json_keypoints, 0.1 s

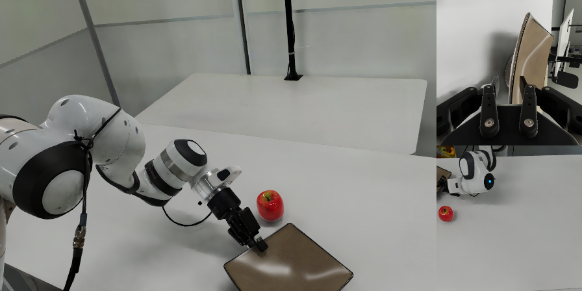R 537 -213 47, -21 -81 -55, -14 -53 84, 38. Camera 49 -609 744, 62 58 -52, 59 -79 -18
{"arm": {"points": [562.3, -116.2, 112.3, 541.2, -198.1, 22.5, 533.1, -228.6, 70.7]}}

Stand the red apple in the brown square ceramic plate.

{"arm": {"points": [570.3, -88.6, 130.9, 548.8, -170.3, 40.9, 540.6, -200.9, 89.2]}}
